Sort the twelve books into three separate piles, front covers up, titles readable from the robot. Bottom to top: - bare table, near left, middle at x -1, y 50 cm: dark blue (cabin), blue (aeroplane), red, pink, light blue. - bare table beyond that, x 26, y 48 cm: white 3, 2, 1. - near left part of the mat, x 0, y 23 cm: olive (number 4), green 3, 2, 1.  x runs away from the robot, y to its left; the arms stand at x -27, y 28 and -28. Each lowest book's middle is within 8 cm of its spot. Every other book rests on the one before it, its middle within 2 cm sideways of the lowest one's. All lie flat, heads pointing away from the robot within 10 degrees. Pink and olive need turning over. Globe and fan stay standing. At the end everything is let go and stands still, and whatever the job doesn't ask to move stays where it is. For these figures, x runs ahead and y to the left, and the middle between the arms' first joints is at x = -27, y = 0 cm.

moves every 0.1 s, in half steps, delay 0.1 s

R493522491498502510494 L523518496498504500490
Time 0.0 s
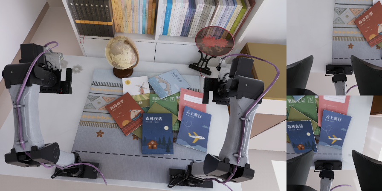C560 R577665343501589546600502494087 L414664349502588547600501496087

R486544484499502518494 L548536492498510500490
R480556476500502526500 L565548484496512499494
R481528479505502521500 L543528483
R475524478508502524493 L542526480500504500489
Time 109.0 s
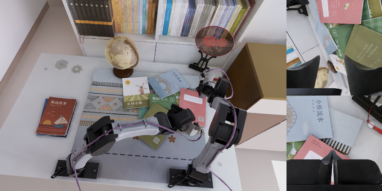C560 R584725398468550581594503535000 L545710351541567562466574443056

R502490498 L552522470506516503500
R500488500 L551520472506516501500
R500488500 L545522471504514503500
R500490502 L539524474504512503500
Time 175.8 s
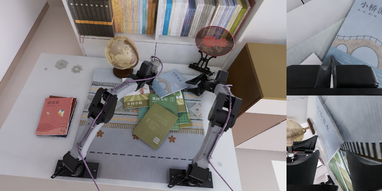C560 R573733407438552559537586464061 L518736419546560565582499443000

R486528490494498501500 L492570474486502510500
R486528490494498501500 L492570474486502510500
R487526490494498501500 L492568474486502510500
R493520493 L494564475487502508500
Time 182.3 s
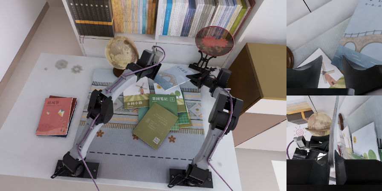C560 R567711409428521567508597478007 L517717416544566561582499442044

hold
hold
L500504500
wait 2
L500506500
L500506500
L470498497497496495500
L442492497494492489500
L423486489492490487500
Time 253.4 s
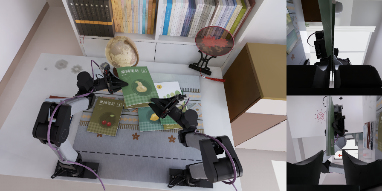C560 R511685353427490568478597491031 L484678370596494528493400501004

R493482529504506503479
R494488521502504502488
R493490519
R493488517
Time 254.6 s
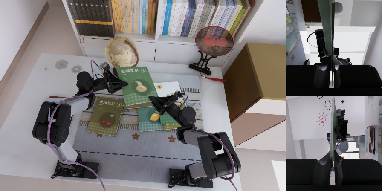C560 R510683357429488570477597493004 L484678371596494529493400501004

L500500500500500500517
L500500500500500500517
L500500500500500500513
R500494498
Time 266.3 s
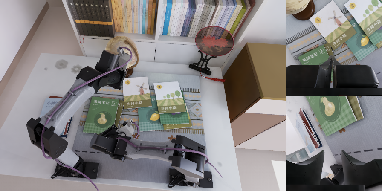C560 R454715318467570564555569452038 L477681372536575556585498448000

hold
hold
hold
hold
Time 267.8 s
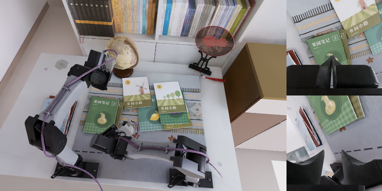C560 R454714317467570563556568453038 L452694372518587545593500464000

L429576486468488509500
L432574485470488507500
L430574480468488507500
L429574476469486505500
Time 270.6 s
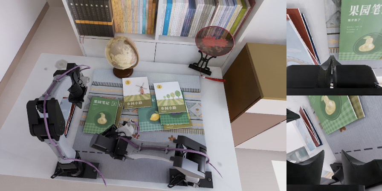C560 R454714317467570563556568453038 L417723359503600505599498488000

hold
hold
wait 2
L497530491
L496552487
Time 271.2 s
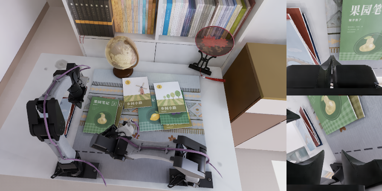C560 R454714317467570563556568453038 L416724359502600505599498488000

L495562481
L498542488
L499520494
L500506500
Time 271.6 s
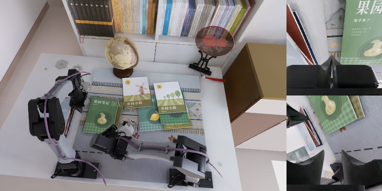C560 R454714317467570563556568453038 L416732355502600503599498488000

L501516504
L504528503
L506532501
L506528499
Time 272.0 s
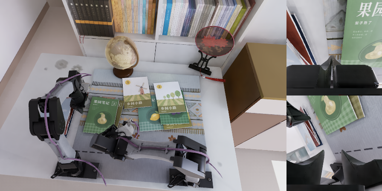C560 R454714317467570563556568453038 L416736356502600504599498488000

L506522501
L506520501
L508520501
L508520501
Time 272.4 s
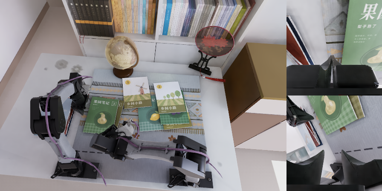C560 R454714317467570563556568453038 L416739356502600504599498488000

L510520502
L510516502
L508510501
L508506503
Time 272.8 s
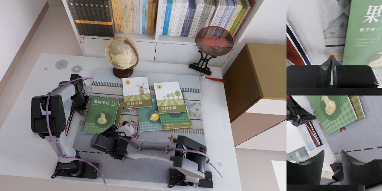C560 R454714317467570563556568453038 L416741355502600503599498488000

L510504504
L510504504
L510504504
L506502501
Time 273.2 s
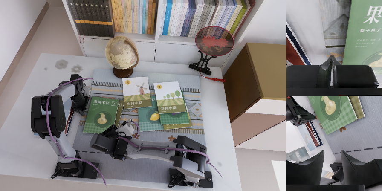C560 R454714317467570563556568453038 L416741356502600504599498488000

L506500501
L506500501
L504500503
hold
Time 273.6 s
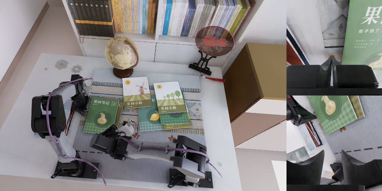C560 R454714317467570563556568453038 L417742356502600504599498488000

hold
L500502500
L500504500
L500504500
L500504498
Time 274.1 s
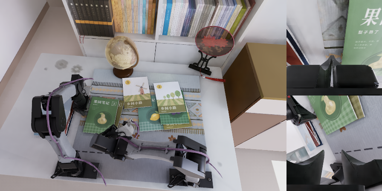C560 R454714317467570563556568453038 L417742356502600505599498489000

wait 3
L500502500
L500506500
L500504500
L500504498
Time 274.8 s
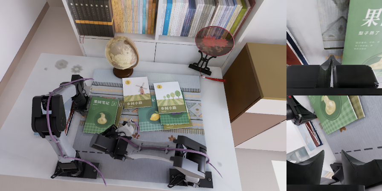C560 R454714317467570563556568453038 L417742356502600505599498489000

L500504498
L500504498
L500504498
L500504498
L500504498
L500504498
L511504498
L521500497
L529498495
L533496495
L535496494
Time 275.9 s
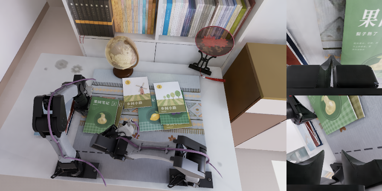C560 R454714317467570563556568453038 L418742356499600504599502488000

L533500495499496494500
L533500495499496494500
L533498495499496492500
L532496493499498492500
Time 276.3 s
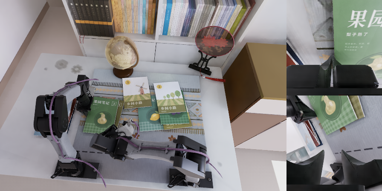C560 R454714317467570563556568453038 L421742356498600504599503488000

L527496494499498492500
L525496494499500492500
L523496496499500492500
L521500495499500492500
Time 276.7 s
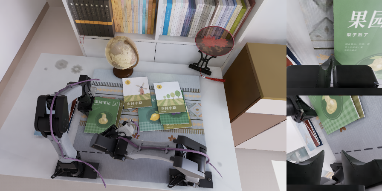C560 R454714317467570563556568453038 L422742356497600504599503489000

L519500495499500492500
L519498495500500490500
L500500500500500500500
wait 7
L484490501
L467480503
L465454504
L460426512
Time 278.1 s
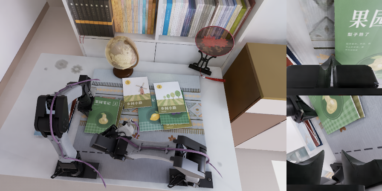C560 R454714317467570563556568453038 L420742353497600500599503489000

L479388527510502500500
L496360534516502501500
L500362535520502499500
L498378534520502499500
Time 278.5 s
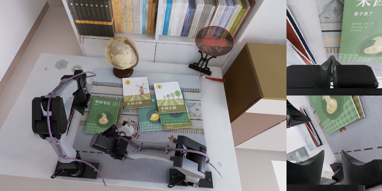C560 R454714317467570563556568453038 L419726354497600498599502489000

L496394524516502501500
L497398520514502500500
L497422520516502501500
L497444520516502501500
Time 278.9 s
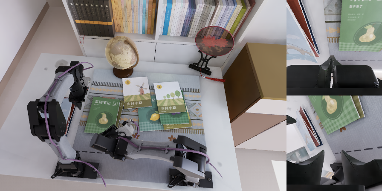C560 R454714317467570563556568453038 L419715355497600499599503489000

L496460512512502500500
L496464510512500500500
L496466512512500500500
L496466512512502500500
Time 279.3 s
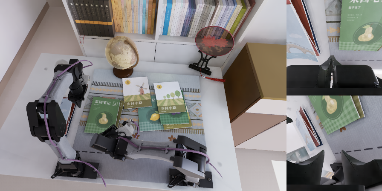C560 R454714317467570563556568453038 L419714356497600500599503489000

L497470508510502500500
L499478504508502499500
L500490502
hold
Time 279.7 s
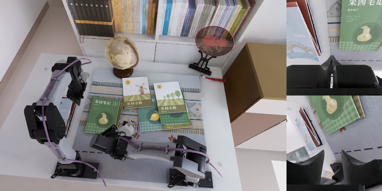C560 R454714317467570563555568453038 L419710357497600505599503489000

hold
hold
L490530500
L480558499
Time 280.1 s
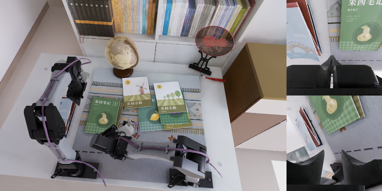C560 R454714317467570563555568453038 L419710357497600506599504488000

L471582491
L477596478490498500500
L489600480490498498500
L498606477488498498500
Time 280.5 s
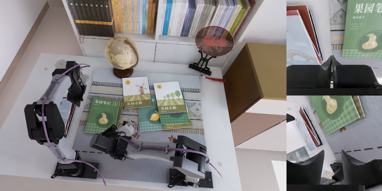C560 R454714317467570563555568453038 L416722359497599510599504488000

L498590475486498500500
L498566473484498499500
L498542477488498500500
L499552482490498498500
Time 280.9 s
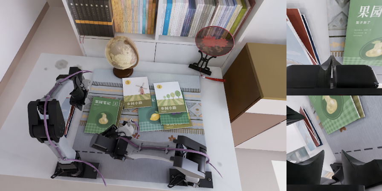C560 R454714317467570563555568453038 L416728359497600509599504488000

L501572480490498498500
L502584474488498500500
L505582470484498499500
L505564470484498499500
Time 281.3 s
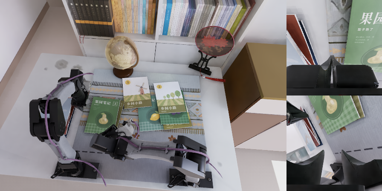C560 R454714317467570563555568453038 L416735359497599510599504488000

L502548474488498500500
L502536476490498500500
L512534474488498500500
L521532473488498500500
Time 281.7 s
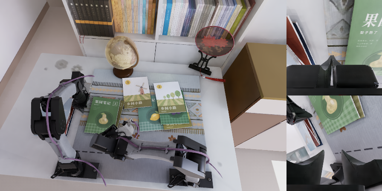C560 R454714317467570563555568453038 L416737359497600509599504488000

L521532473488496500500
L519534473488496500500
L517532472488494500500
L517532472488494500500
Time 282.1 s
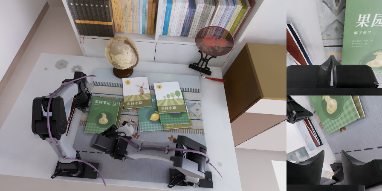C560 R454714317467570563555568453038 L419737359498600509599504487000

L517532472490494500500
L519532473490496500500
L517532472490496500500
L512530476490496500500
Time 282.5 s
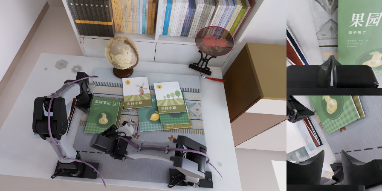C560 R454714317467570563555568453038 L422738358498600508599503487000

L508528477490494500500
L506528477490494500500
L506528477490496500500
L504528476490496500500
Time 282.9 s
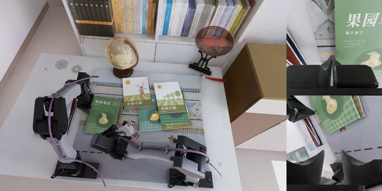C560 R454714317467570563555568453038 L422738358498600508599503487000

L504528476490496500500
L501524480492496501500
L502518488494498501500
L501508496
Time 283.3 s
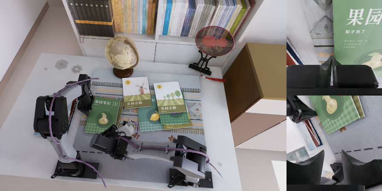C560 R454714317467570563555568453038 L423741355498600504599503489000

hold
hold
L484496501
L467490503
L465462504
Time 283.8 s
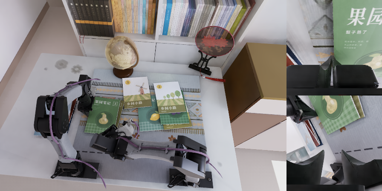C560 R454714317467570563555568453038 L422741355498600504599503489000

L461436506
L477396517506502501500
L491366529514502500500
L496364534520502501500
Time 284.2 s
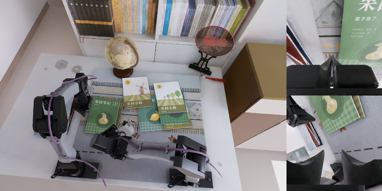C560 R454714317467570563555568453038 L419732352498600496599502489000

L495376534520502501500
L494392523516502501500
L495400517514502500500
L495422517514502500500
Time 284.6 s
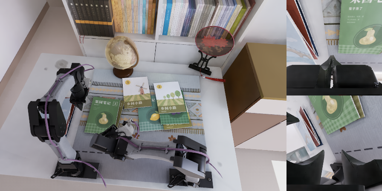C560 R454714317467570563555568453038 L419717354498600498599502489000

L493444517516502501500
L494460511512502500500
L495466507510502500500
L495466507512502500500
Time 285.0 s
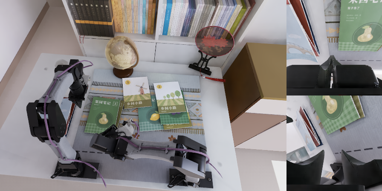C560 R454714317467570563555568453038 L419714355498600500599502490000

L494466509512502500500
L495468507510502500500
L497478506506502501500
L498492502
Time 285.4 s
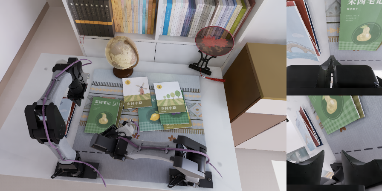C560 R454714317467570563555568453038 L419710357498600505599503489000

hold
hold
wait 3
L490532498
L482560497
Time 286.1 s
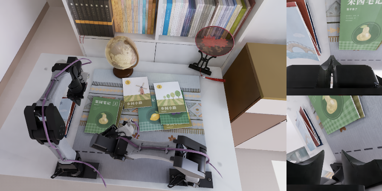C560 R454714317467570563555568453038 L419710357498600506599503488000

L478582488
L485592481492500499500
L495596483492500499500
L501604480492500499500
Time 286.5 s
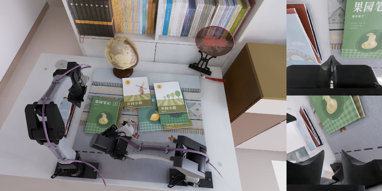C560 R454714317467570563555568453038 L417722358497600509599504488000

L502586478488500500500
L504582474486500500500
L506580479488500500500
L508582477488500498500
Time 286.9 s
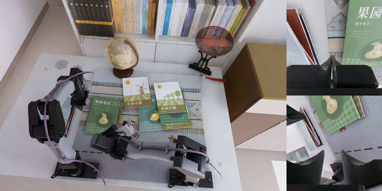C560 R454714317467570563555568453038 L417731359497599510599504488000

L508582473486500500500
L519562473486498500500
L527544474488498500500
L534532475490498498500
